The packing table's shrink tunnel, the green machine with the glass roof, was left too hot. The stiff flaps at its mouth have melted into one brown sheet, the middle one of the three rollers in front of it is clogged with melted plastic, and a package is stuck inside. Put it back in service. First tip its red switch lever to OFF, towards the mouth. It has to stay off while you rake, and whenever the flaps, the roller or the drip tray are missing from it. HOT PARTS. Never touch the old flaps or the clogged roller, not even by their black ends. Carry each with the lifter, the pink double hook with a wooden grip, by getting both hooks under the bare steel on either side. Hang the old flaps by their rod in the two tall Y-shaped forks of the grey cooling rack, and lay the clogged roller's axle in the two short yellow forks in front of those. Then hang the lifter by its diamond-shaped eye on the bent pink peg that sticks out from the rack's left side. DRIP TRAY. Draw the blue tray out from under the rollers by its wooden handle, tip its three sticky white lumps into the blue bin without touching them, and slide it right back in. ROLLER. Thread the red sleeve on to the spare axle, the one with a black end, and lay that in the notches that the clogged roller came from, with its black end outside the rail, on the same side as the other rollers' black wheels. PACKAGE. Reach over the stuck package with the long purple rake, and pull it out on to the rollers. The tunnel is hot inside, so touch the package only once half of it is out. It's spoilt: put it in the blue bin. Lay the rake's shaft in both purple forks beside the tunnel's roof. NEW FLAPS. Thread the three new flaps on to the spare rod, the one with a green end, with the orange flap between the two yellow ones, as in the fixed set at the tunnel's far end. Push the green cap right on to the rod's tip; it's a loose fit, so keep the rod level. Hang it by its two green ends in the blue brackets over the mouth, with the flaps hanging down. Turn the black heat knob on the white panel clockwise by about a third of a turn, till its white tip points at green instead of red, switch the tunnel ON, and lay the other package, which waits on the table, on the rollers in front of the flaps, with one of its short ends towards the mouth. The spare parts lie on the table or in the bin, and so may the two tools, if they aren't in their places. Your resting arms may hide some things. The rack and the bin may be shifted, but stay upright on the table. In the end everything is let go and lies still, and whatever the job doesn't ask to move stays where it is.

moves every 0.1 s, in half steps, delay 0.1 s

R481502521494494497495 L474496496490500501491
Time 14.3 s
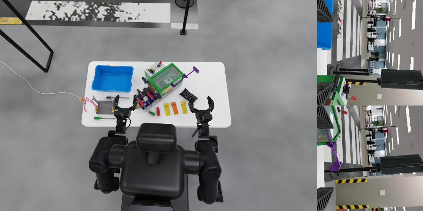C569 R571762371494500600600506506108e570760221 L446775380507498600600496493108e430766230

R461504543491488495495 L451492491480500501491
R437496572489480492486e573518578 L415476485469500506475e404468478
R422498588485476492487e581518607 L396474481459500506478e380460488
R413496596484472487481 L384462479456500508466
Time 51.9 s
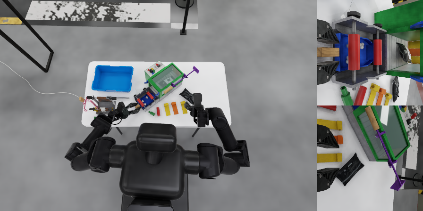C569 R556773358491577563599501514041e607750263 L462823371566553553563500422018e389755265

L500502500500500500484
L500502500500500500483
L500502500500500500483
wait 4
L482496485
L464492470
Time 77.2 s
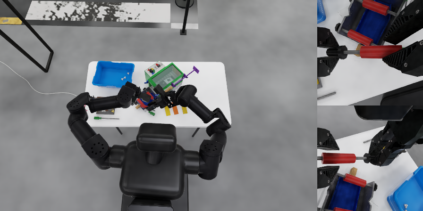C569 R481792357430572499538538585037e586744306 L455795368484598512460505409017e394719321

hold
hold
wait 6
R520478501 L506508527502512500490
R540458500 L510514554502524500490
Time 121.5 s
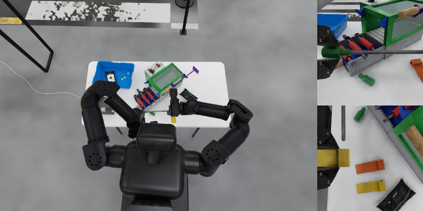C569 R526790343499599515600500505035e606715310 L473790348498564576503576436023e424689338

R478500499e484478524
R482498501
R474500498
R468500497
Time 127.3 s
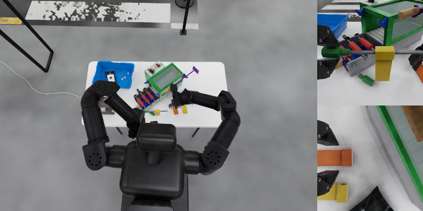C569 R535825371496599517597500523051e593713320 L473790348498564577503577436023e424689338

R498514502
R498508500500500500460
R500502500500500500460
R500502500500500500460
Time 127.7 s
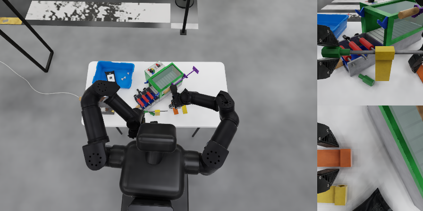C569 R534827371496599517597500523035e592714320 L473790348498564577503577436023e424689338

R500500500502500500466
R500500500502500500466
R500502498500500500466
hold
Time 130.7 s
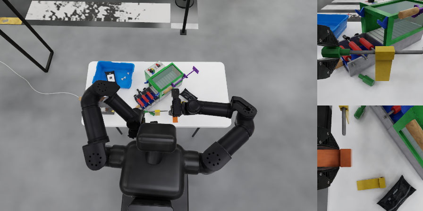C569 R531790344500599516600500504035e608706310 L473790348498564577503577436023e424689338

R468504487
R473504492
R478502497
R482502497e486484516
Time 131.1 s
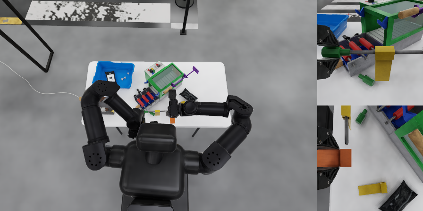C569 R525791342499599516600500505035e605706313 L473790348498564577503577436023e424689338

R484502500e486480516
R484500502
R470500500
R458502498
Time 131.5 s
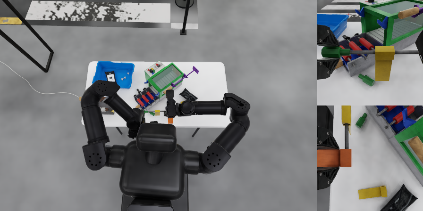C569 R522790342499599516600500504035e602705316 L473790348498564577503577436023e424689338

R446502496
R442502496e448492535
R442502496e444486534
R444500498
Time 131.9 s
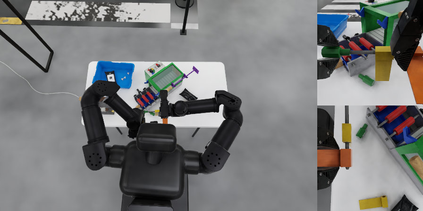C569 R510790341499599515600500504035e592705322 L473790348498564576503577436023e424689338

R450500499
R456502498
R468502499
R476502498e472476514
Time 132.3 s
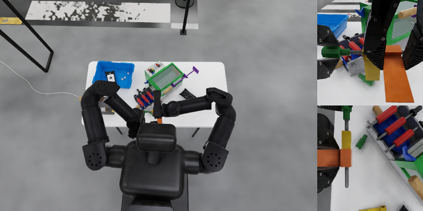C569 R502790341499599516600500505035e584704326 L473790348498564576503577436023e424689338

R490502501500502502518e484474510
R498500502502500500518
R502502498500500500516
R500502498500500500508
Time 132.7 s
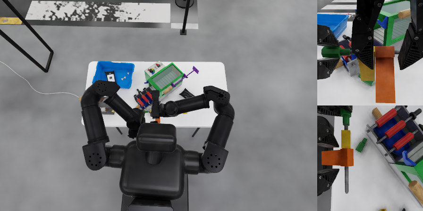C569 R500790341499599516600501504050e581702328 L473790348498564576503576436023e424689338

hold
hold
hold
hold
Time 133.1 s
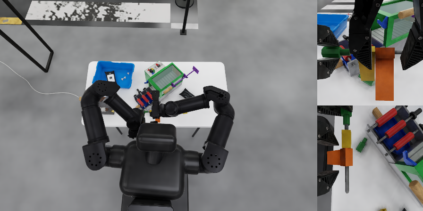C569 R500791341499599516600501504051e581702328 L473790348498564576503576436023e424689338

hold
hold
hold
hold
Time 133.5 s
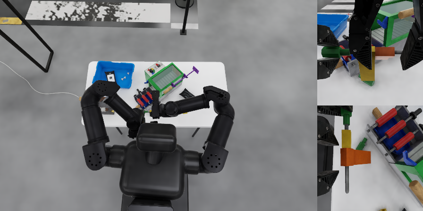C569 R500791341499599516600501504051e581702328 L473790348498564576503577436023e424689338

hold
hold
hold
R506478501
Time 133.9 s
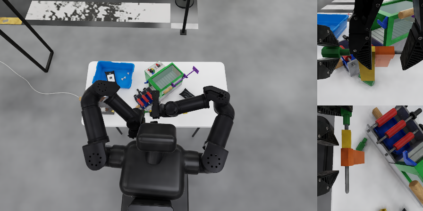C569 R500791341499599516600501504051e582701327 L473790348498564576503577436023e424689338

R512458502
R537460508
R560476507
R594490506e585472458
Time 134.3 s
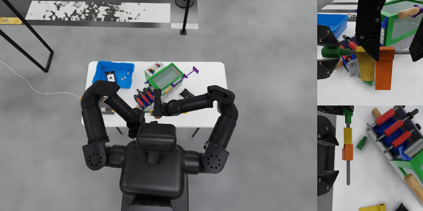C569 R507785341499599516600501504051e590698324 L473790348498564576503577436023e424689338

R614498507500498500500e600474440
R629506513500496498500
R628514513500496498500
R612536533502496498500
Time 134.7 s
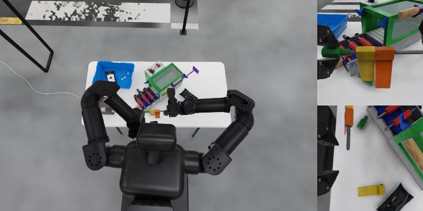C569 R530786343498599516600501508051e606695313 L473790348498564576503577436023e424689338

R598554551502496500500
R581572570500496498500
R567582581500496498500e493532507
R553586583500494498500e479538521
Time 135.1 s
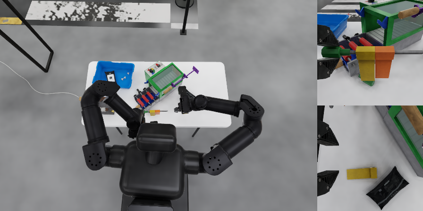C569 R544797353497598517599501513051e612696307 L473790348498564576503577436023e424689338

R547586582498496498500
R538572570498496498500
R534558558
R520532529
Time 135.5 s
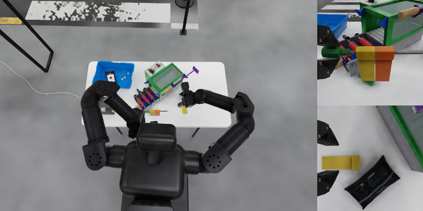C569 R553813370496598517599501517051e607702312 L473790348498564576503577436023e424689338

R509512509
hold
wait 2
R501520504500498500500
R501540506
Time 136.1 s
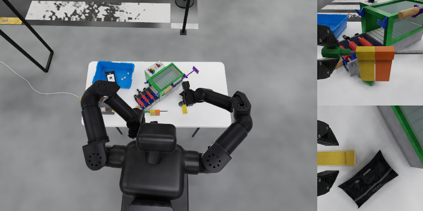C569 R553816372497598517598500517051e604704314 L473790348498564577503577436023e424689338

R501546504
R501542504
R499534506
R501530504
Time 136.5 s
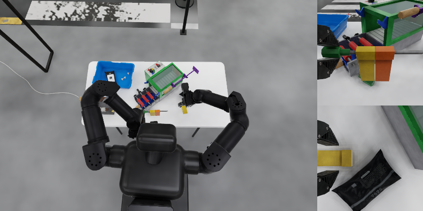C569 R553824372497599517598500518051e602707316 L473790348498564577503577436023e424689338

R499522504
R502516502
R500508502502500500460
R502502500502500500460
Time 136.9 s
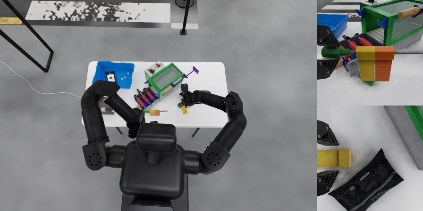C569 R553827373497599517598500518048e600709316 L473790348498564577503577436023e424689338

R500500498500500500460
R500500498500500500466
R500500500500502500466
R500500500500500500466
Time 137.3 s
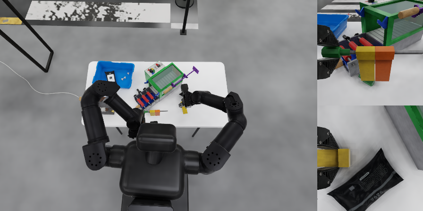C569 R553827373497598517598500518035e601709316 L473790348498564577503577436023e424689338

hold
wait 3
R499472492
R496444483500502500490
R475420464500506502490
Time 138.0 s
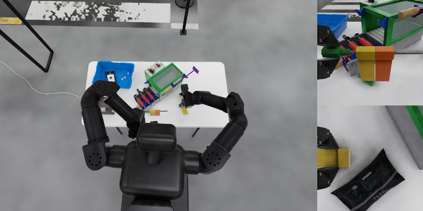C569 R554823371497599517599500517035e603707315 L473790348498564577503577436023e424689338

R458412445498508502490
R442410429498508502490
R438408426500510502490e528492474
R432412423497508504490e519500481
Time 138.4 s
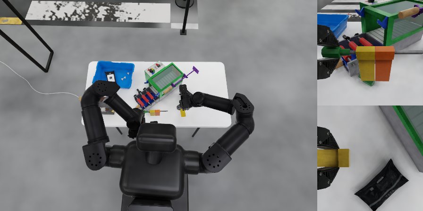C569 R545805358499599516600499510035e608703311 L473790348498564577503577436023e424689338

R428420423497508504490
R437436436
R447448448500502502490
R469470475
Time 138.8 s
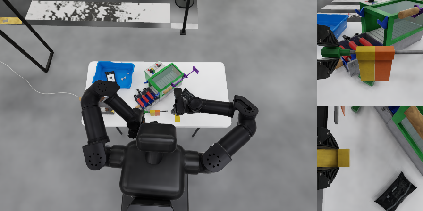C569 R533792344499599514600500505035e610703309 L473790348498564577503577436023e424689338

R487488492
hold
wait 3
R486498500
R472498498
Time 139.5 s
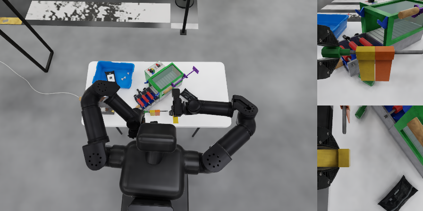C569 R531791344499599514600501504035e608702311 L473790348498564577503577436023e424689338

R466500497
R470502496
R478500499
R482500499
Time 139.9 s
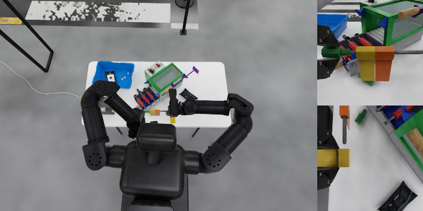C569 R525791343498599514600501505035e605703314 L473790348498564577503577436023e424689338

R484500500e482488515
R484502498e481486517
R474500500
R462500498
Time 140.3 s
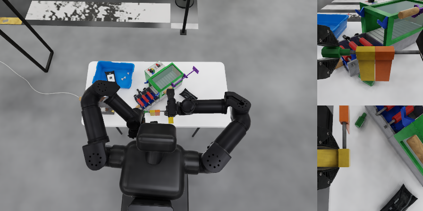C569 R521791343498599514600501505035e601702317 L473790348498564577503577436023e424689338

R452500497
R446502498
R448502496
R456500498e456492526
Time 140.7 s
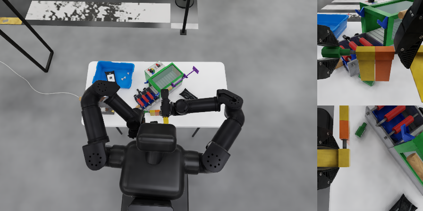C569 R513791342499599515600501505035e594702322 L473790348498564577503577436023e424689338

R470500498e465484519
R480500501
R490502501500500500518
R494502501500500500518
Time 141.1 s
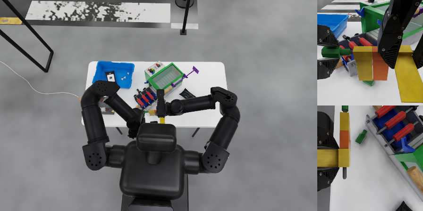C569 R507790342499599514600501505036e589701325 L473790348498564577503577436023e424689338

R498502500500500500516
R498502500500500500508
hold
hold
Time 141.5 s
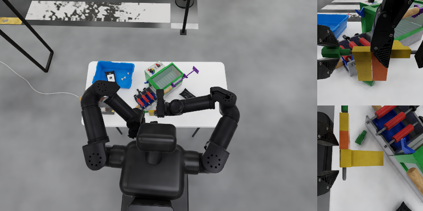C569 R507790342499599515600501505051e588701325 L473790348498564577503577436023e424689338

hold
hold
hold
hold
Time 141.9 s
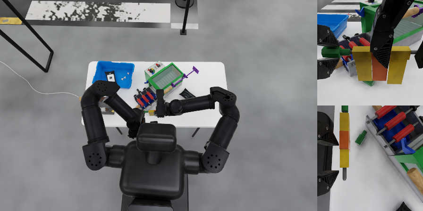C569 R507791342499599514600501505051e588701325 L473790348498564577503577436023e424689338

hold
hold
hold
hold
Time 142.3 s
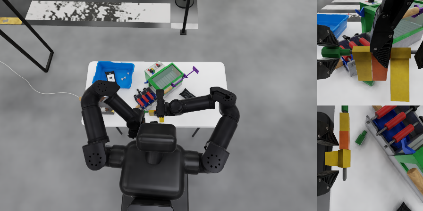C569 R507791342499599514600501505051e588701325 L473790348498564577503577436023e424689338

hold
R508478501
R514458500
R536458505 Le522476501
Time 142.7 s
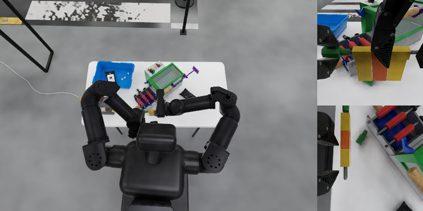C569 R508789342499599514600501505051e589700324 L473790348498564577503577436023e425689338

R556474506 Le528472500
R560494505502494500500 L478486501
R552504506506486503500 L458478500
R532518505509474505495 L443470504
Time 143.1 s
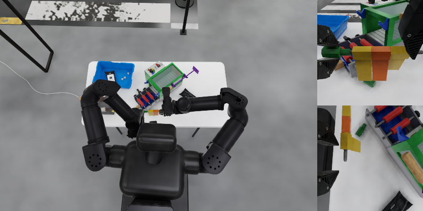C569 R518785343497599516599502510051e599697319 L470788348498564577503577436023e423683336

R516526504511466506495 L443470506e454434471
R500530502511462506493 L452474523500510500490e451430462
R492530503511464506495 L462478541500520500490
R483534508511464506494 L469484558502526502490
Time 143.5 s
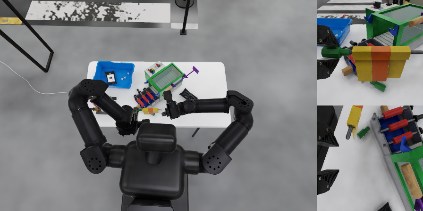C569 R518791345486596523593505536046e603698316 L461783353505564576498577436023e411674329

R477538507511464508495 L480490564500530500490
R468542509511464508495 L484494566500530500490
R462546509511464506500 L482494566502528500490
R454550511513464506500 L484496564500530500490e450484452
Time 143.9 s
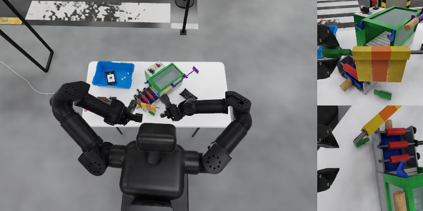C569 R511798347474593527580505560041e601700317 L460782366524563574483578439023e398668319

R450552513511464506500 L482498564498530502490e454492457
R448552512511462506500 L482498566500530500490
R445552516513462506500e467538515 L486496567500532500490
R454548511509468505500e472538512 L482500566498532502490
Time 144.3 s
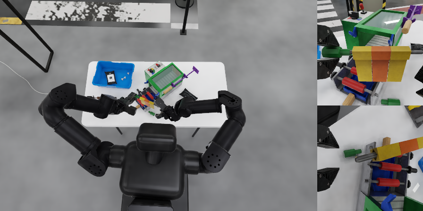C569 R500808351462588527560502580040e596705320 L459781379541563567470578445023e391669313

R456542508507472505500 L484496568500532502490e473532492
R477522507506486503500 L484498566500532502490e468550497
R494510501 L490498565500532500490
L495496562500532500490
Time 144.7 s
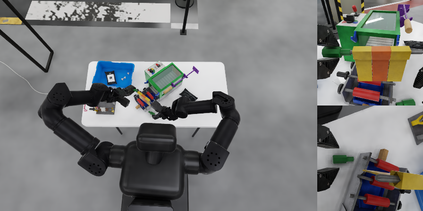C569 R494814352456587525550501587040e592709322 L457781393555562556459579454023e388675314

L494498558498532502490e515550535
L496500530497520504490e505536519
L498498512
L510500489
